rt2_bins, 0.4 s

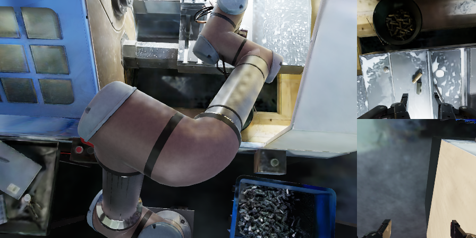R 376 -438 735, 48 0 -88, -2 100 -1, 87. L 655 235 372, 15 -1 -99, 11 99 1, 40. Camera 146 307 1351, 22 6 -97, 7 -100 -5

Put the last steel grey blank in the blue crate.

0 128 128 128 128 128 128 1 128 128 129 126 128 128 205
